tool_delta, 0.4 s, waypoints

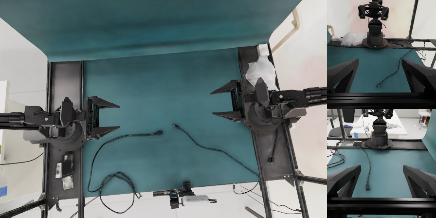R 185 712 180, -100 5 -7, -7 -3 100, 66. L -178 705 127, 100 2 5, 5 -5 -100, 66. Camera 1007, -1 98 22, 100 1 0

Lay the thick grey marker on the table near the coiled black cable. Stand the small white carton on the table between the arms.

R490537500486497502500 L495563485474490503500
